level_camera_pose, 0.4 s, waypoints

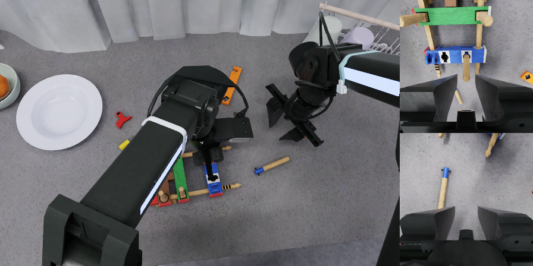R 190 665 278, -22 97 -13, -54 -1 84, 36. L 24 638 222, 18 98 2, -16 1 99, 27. Camera 756, 1 92 38, 100 -1 0
R548666319478597487446499584036 L506659306518598502484501599027

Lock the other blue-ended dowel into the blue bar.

R550671315484598490458502591036 L505653305518598502484501599028
